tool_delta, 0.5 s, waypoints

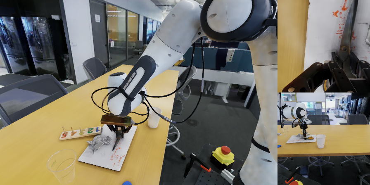R -82 524 566, 1 100 0, -99 1 10, 28. Camera 547, 1 42 91, 100 -3 0

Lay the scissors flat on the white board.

R503499500499500501472
